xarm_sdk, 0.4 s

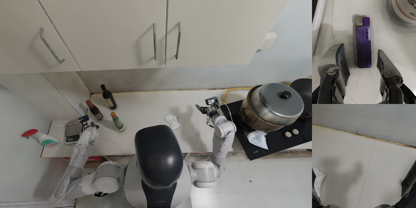R 457 -341 260, 93 25 -26, 27 -96 2, 126. L 401 499 25, 56 28 -78, 44 -90 0, 41. Camera -102 -12 1220, 50 0 -86, -3 -100 -2
right.set_servo_cartesian([457.4, -340.8, 259.9, 176.1, -75.1, 19.4])
right.set_gripper_position(850)
left.set_servo_cartesian([400.6, 498.7, 24.6, -180.0, -38.7, 26.3])
left.set_gripper_position(278)

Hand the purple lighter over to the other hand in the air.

left.set_servo_cartesian([400.2, 498.8, 15.6, -179.9, -38.6, 26.2])
left.set_gripper_position(267)
